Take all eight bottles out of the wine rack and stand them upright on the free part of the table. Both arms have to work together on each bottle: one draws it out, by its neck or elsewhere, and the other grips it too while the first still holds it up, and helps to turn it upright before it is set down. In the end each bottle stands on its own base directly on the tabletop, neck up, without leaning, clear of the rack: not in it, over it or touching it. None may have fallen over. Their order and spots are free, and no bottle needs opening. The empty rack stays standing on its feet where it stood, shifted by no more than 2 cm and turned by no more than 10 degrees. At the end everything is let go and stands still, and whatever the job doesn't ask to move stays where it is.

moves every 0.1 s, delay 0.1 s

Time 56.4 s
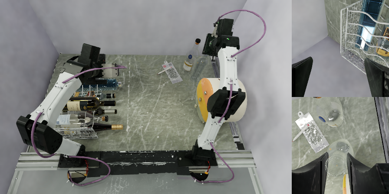C559 R588665425507570572598508483029 L436666393501573568503568427086

R511523495497506496490 L497511499496499503500
R511516495499506495490 L498507499498499502500
R511508495501506495490 L498503499
R510506492500506495490 L498502499
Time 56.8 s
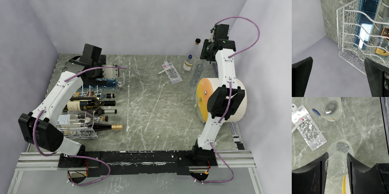C559 R588675425506573568598508482029 L436668393499575566502566425086

R510506491498506495490 L499503499
R510511489496506495490 L499503499
R510515488493506496490 L499502499
R510517486492506496490 L499503499
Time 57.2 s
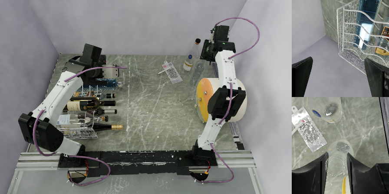C559 R588675425507572569598508482029 L436668393499575566502566425086

R509518486491505496490 L499503499
R509520484490505496490 L499502499
R509523483489505496490 L499503499
R509525481488505496490 L499503499
R509528480487505496490 L499503499
R509528479486505496490 L499503499
R509528480486505496490 L499503499
R509528480486505496490 L499503499
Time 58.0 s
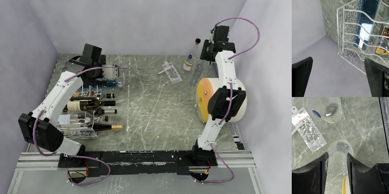C559 R588675425507572569598508482029 L436668393498575566502566425086

R509528480486505496490 L499503499
R509528480486505496490 L500503499
R509528480486505496490
R509528480486505496490
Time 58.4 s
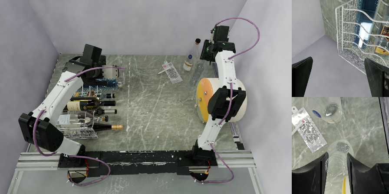C559 R588675425507572569598508482029 L436669393498575566502566425086

R509528480487505496490
R509527480487505496490
R508527481487504497490
R508527482486504497490
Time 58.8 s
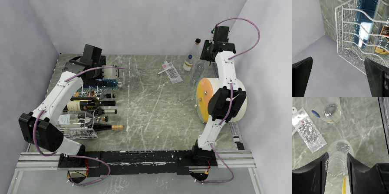C559 R588675425508571570598508480029 L435669393498576565502566424086

R507527482486504497490
R507527482486504497490
R507526482486503497490
R507527482486503497490
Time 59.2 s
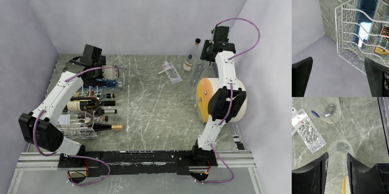C559 R588675425508571569598508480029 L435669393498576565502565424086

R507527482486503497490
R507527482486503497490
R507527482486503497490
R507527482486503497490
R506526482487503497490
R506525483487502497490
R504525484488502498490
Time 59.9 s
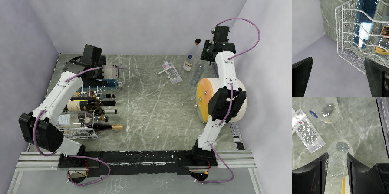C559 R589675424510572569597507478029 L436669393498575566502566425086

R502525485488501499490
R501524485488500499490
R501524485488500499490
R501524485488500499490
R501524485488500499490
R501524485488500499490
R501524485488500499490
R501524485488500499490
R501524485488500499490
R501524485488500499490
R500500500500500500490
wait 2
R500502499
R500501498499500500532
R499501498499500500532
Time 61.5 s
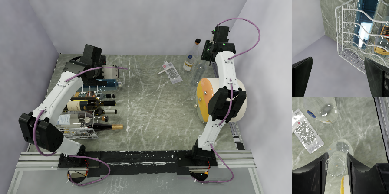C559 R590675424512572569597506477029 L436669393498575566502566425086

R500500497499500500530
R496493503503498501500
R493478499506497502500
R491467493508497502500
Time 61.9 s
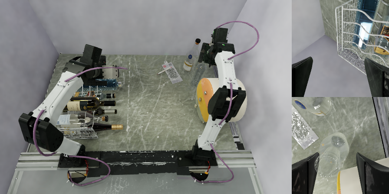C559 R591679420515577562597502474059 L436669393498575566502566425086

R485457485509494503500
R481445478512492504500
R478438476515490504500
R473438478518483506500
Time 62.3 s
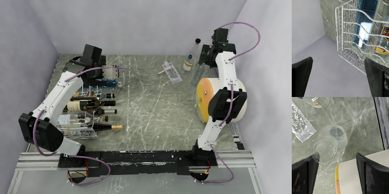C559 R590677415514579559597502475059 L436669393498575566502566425086

R469445483520477508500
R462456488520471510500
R459462494521469511500
R453463500524467511500
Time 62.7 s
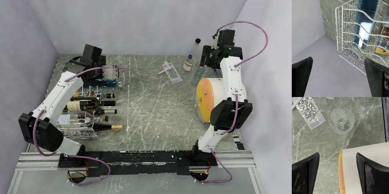C559 R585670406501576564599508488059 L436669393498575566502566425086

R448462503527466511500
R442462505528466512500
R438462507529465512500
R436464509530466512500
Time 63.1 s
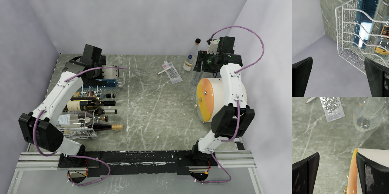C559 R574672402476570568597520514059 L436669393498575566502566425086

R432468509529466511500
R441466509527471510500
R443465510527473510500
R444466510528474510500
